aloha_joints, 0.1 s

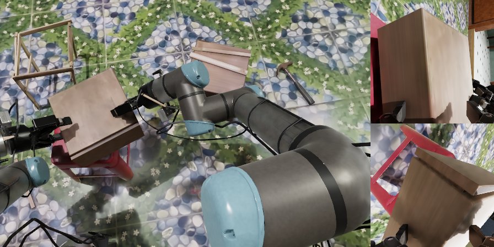R joints 108 -62 110 -154 -39 -17, 470 202 379, -7 80 -60, -66 41 63, 88. L joints 109 -83 144 -171 -144 160, 394 357 394, 46 -70 -55, 23 -50 83, 88. Camera 124 -25 1156, 36 2 -93, 3 -100 -1
[1.904, -1.452, 2.517, -2.986, -2.519, 2.796, 1.00, 1.887, -1.088, 1.918, -2.693, -0.675, -0.301, 1.00]

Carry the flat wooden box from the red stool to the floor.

[1.888, -1.457, 2.504, -2.966, -2.526, 2.808, 1.00, 1.882, -1.106, 1.934, -2.706, -0.670, -0.293, 1.00]
